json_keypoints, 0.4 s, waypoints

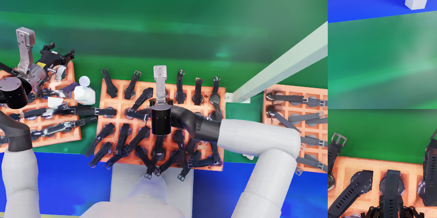R 411 -50 57, 40 3 -91, 6 -100 0, 21. L 566 314 148, 77 -24 -59, -28 -96 3, 71. Camera 244 -70 1010, 13 1 -99, 3 -100 0
{"right": {"points": [362.0, -53.3, 166.9, 409.3, -29.5, 57.3, 411.8, -70.9, 57.2]}, "left": {"points": [473.0, 343.0, 218.9, 552.8, 270.4, 149.6, 578.3, 357.3, 147.2]}}

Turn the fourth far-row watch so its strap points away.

{"right": {"points": [387.3, -51.8, 168.3, 443.3, -39.1, 62.5, 444.4, -59.1, 62.6]}}
